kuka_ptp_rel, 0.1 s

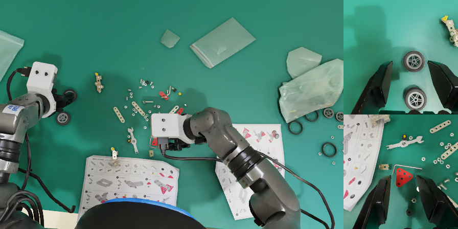R joints -52 -21 48 16 3 22 61, 247 39 31, -14 64 -76, 98 20 -1, 35. L joints -28 61 -7 15 -52 56 -3, 320 304 37, 56 -2 -83, -5 -100 0, 49. Camera 107 -7 723, 28 4 -96, 15 -99 0

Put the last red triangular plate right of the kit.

R: PTP_REL {A1 -0.14, A2 0.78, A3 0.29, A4 2.81, A5 -0.35, A6 -2.71, A7 -0.04}
R: GRIP(34.8)
L: PTP_REL {A1 -0.17, A2 0.42, A3 0.52, A4 -0.58, A5 -0.61, A6 0.96, A7 0.33}
